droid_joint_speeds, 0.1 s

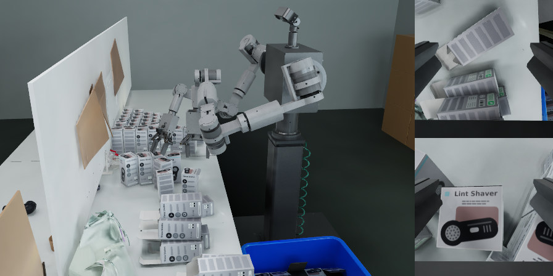R joints 135 -109 -65 -77 1 87 -28, 570 -59 191, 38 44 -82, 58 -80 -16, 73. L joints 19 74 -32 -102 -74 110 10, 388 199 272, 0 0 -100, -97 24 0, 73. Camera 502 1778 935, -9 -94 -34, -100 10 0

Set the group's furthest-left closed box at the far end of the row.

[-0.14, 0.24, -0.52, -0.04, 0.35, -0.08, 0.46, 0.00, 0.00, 0.00, 0.00, 0.00, 0.00, 0.00, 0.00, 0.00]
